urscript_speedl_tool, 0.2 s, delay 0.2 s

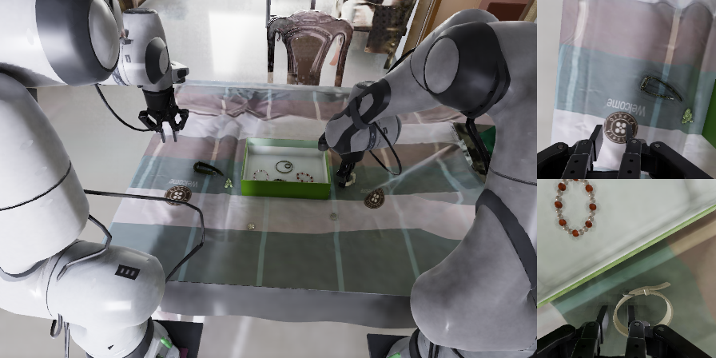R 263 779 753, 0 100 0, 53 0 85, 25. L -279 621 769, 0 100 0, 99 0 11, 30. Camera 800, 1 72 70, 100 -2 0

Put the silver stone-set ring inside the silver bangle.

speedl(in_tool([-0.011, -0.052, -0.125, 0.01, -0.01, 0.45]), a=5) # right
rq_move(142) # right
speedl(in_tool([0.000, 0.000, 0.000, 0.00, 0.00, 0.00]), a=5) # left
rq_move(168) # left
